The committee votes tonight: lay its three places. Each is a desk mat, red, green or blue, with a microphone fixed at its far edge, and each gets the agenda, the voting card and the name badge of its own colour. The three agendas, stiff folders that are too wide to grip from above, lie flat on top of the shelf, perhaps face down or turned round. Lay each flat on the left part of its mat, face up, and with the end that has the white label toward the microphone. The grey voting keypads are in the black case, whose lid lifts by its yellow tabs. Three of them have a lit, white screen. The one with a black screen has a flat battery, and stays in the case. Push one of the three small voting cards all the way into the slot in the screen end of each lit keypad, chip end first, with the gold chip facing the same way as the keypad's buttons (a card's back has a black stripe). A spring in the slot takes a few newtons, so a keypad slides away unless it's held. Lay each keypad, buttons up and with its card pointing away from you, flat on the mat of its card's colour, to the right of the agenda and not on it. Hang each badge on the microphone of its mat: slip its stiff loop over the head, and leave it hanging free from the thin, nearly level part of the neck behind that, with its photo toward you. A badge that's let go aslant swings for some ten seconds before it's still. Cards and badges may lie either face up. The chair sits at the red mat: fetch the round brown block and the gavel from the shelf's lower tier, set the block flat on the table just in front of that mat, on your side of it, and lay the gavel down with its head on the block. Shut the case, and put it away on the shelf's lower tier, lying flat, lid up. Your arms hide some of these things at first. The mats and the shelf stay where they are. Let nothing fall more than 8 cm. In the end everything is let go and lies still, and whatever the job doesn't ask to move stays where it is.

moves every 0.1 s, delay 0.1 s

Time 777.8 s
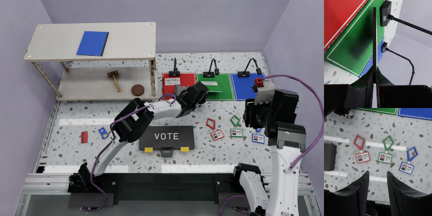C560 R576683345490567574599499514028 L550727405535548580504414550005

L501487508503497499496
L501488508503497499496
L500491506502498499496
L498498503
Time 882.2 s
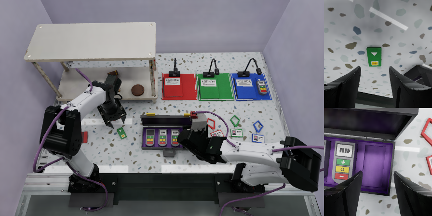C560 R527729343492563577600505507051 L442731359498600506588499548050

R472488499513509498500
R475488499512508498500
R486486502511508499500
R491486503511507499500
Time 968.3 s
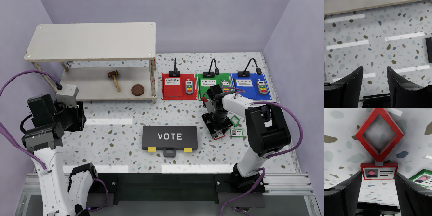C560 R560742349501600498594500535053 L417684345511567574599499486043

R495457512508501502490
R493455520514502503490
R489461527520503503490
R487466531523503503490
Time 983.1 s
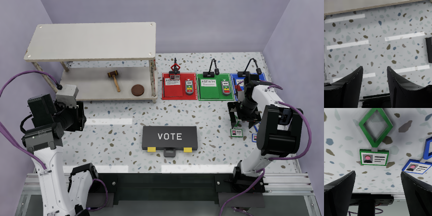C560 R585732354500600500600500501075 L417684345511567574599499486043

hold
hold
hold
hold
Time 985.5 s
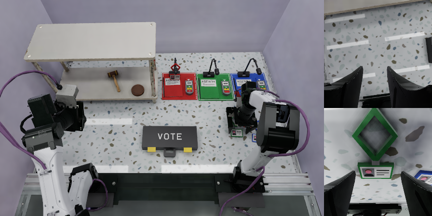C560 R583742351499600498600501494075 L417684345511567574599499486043

hold
hold
hold
R500501500500500500460
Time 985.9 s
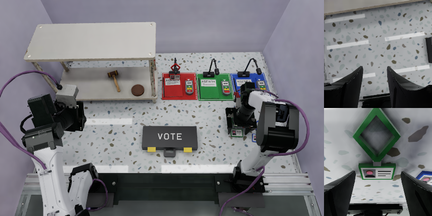C560 R583742351500600498600500493075 L417684345511567574599499486043

R500501500500500500460
R499501500500500500460
R499501500500500500460
R499501500500500500460
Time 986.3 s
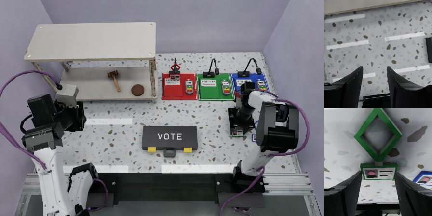C560 R583742351500600499600500493053 L417684345511567574599499486043

R499501500500500500460
R499495500
R499489500
R499477501
R499465502501500500490
R497459510507499500490
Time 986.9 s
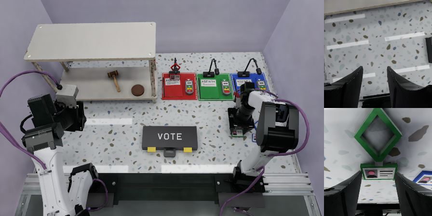C560 R583741351499600497600500493053 L417684345511567574599499486043

R497457518514498498490
R495463524520497497490
R493470528523497497490
R492475532526498497490
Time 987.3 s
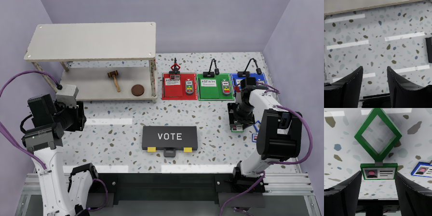C560 R580732356500599511600500496053 L417684345511567574599499486043

R492479535528498497490
R491479537529499497490
R492476541531499497490
R491474544532500497490
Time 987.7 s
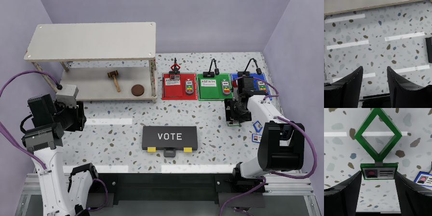C560 R576729363500595533600500500053 L417684345511567574599499486043

R491473545533501497490
R491472546534502497490
R491471546535504498490
R491469546535505499490
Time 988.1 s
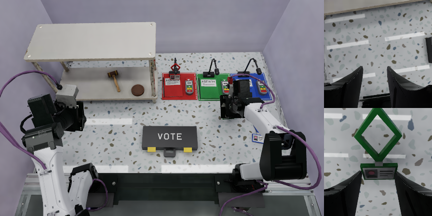C560 R570727371499584554600500503053 L417684345511567574599499486043

R491466546536505499490
R490464545537505500490
R490463544538505500490
R490461541539506501490
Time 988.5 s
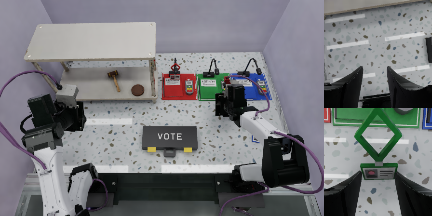C560 R565727378498569572600500503053 L417684345511567574599499486043

R490458539540506502490
R491454534541505502490
R492451531541505502490
R495451529539504501490
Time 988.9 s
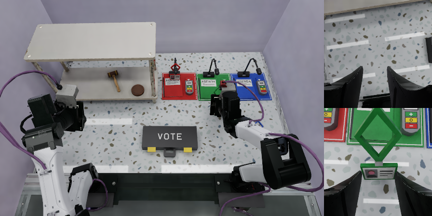C560 R560725382497548588600500503053 L417684345511567574599499486043

R497451529537504501490
R501455532531504500490
R504458533526504500490
R505461532522504500490
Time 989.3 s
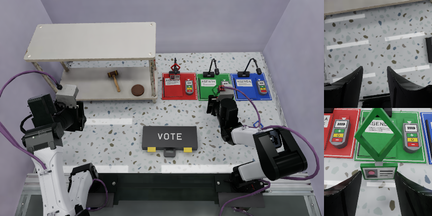C560 R558722387496530595600500504053 L417684345511567574599499486043

R506463529519504500490
R507464527517505500490
R507464527515505500490
R507464527515504500490
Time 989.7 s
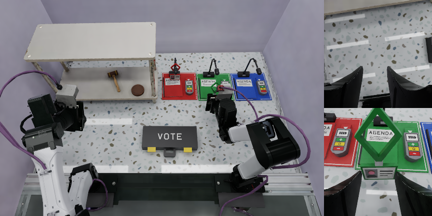C560 R557722391496525597600500504053 L417684345511567574599499486043

R508465528514504500490
R508467525513504500490
R508468522512504500490
R507468519512504500490
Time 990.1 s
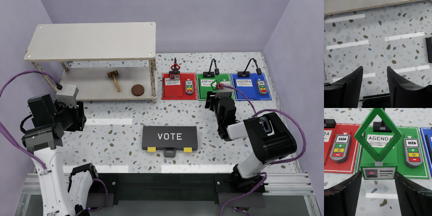C560 R557721394497522597600500504053 L417684345511567574599499486043

R508468517511504500490
R508469517511504500490
R507470516511504500490
R506472514510503500490
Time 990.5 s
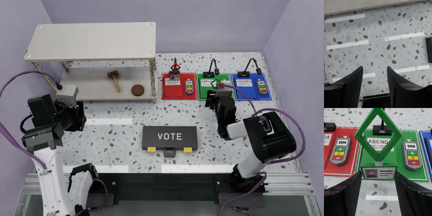C560 R557718396497518598600500503053 L417684345511567574599499486043

R505481508507502499490
R505491503503502499490
R503497501
hold
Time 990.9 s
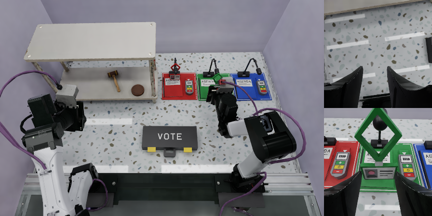C560 R559713398499512599600499501053 L417684345511567574599499486043

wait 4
R499499500500500501490
R499499500500501502490
R499499502
R500499503
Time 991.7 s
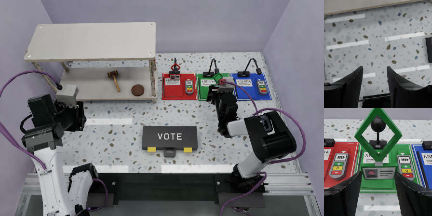C560 R559713398500512599600499500053 L417684345511567574599499486043

R500500502
R500502501
R500504499
R499505499
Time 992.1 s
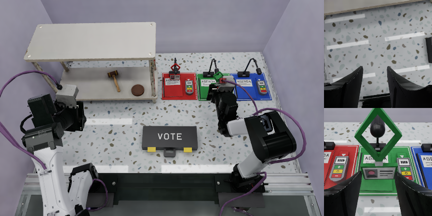C560 R559712399501510599600499499053 L417684345511567574599499486043

R499505499
R500505499
R500505499
R500504499
R500504499
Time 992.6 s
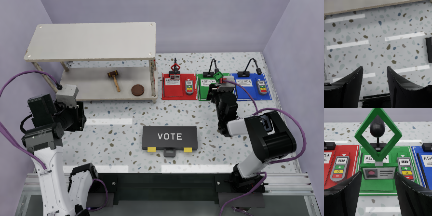C560 R559712399501511599600501499053 L417684345511567574599499486043

R500503499
R500502500
R500502500
hold
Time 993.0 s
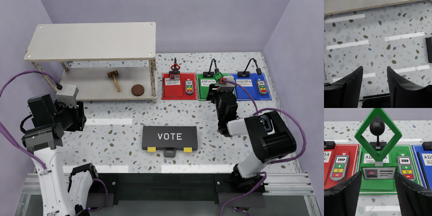C560 R559712399501512599600501499053 L417684345511567574599499486043

hold
R499501501
R499502503
R500502506501500500490
R500502509
R499500512
R498495514503500500490
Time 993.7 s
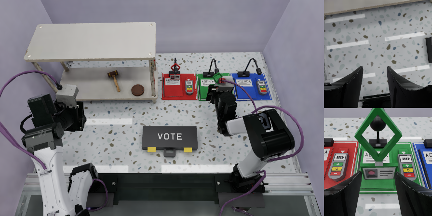C560 R559715400501514599600500499053 L417684345511567574599499486043

R499492515504500501490
R499492515504499501490
R500494514504499500490
R499494514503499500490
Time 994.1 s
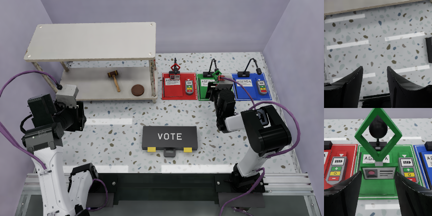C560 R559715404502514599600500498053 L417684345511567574599499486043

R498494515503499500490
R497494517503498500490
R498496519503498500490
R498499520
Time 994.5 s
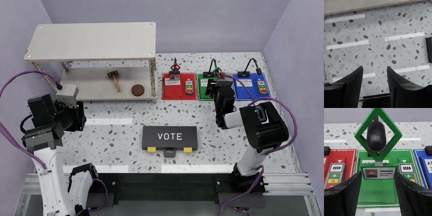C560 R559715409503512599600501497053 L417684345511567574599499486043

R497500521503498500490
R496500521505498500490
R496498515505498500490
R497497513507498500490
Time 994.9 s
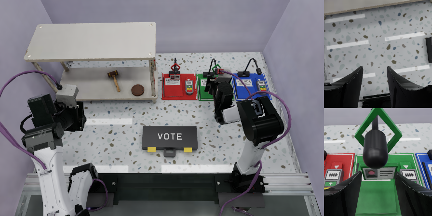C560 R559718414503513599600501497053 L417684345511567574599499486043

R497494511509498500490
R497492513511498500490
R497494511510498500490
R498494509510497499490
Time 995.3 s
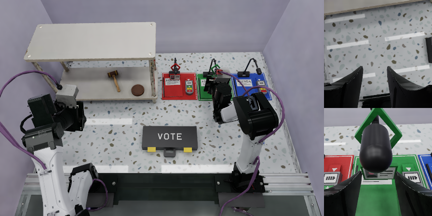C560 R559720417503509600600501497053 L417684345511567574599499486043

R499493508509498499490
R499495506508498499490
R499497504506499499490
R500496503505499499490
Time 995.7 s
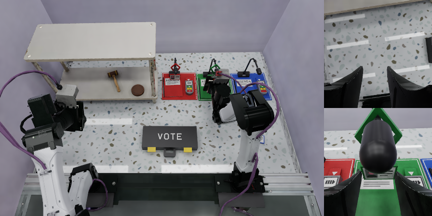C560 R559720418502504600600502498053 L417684345511567574599499486043

R500496502504499498490
R500496501503499498490
R500496501502499498490
R500496501
